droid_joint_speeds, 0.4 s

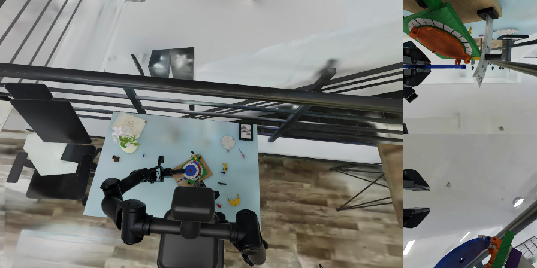R joints 26 -22 43 -95 -115 11 64, 224 -16 236, 78 35 51, 13 72 -68, 27. L joints -22 46 -69 -72 106 35 -61, 301 98 143, 18 -98 12, 1 13 99, 6. Camera 72 -22 1427, 37 1 -93, 8 -100 2

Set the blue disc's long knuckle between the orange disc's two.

[0.00, 0.00, 0.00, 0.00, 0.00, 0.00, 0.00, 0.73, 0.00, -0.01, 0.00, 0.01, 0.00, 0.00, 0.00, 1.00]
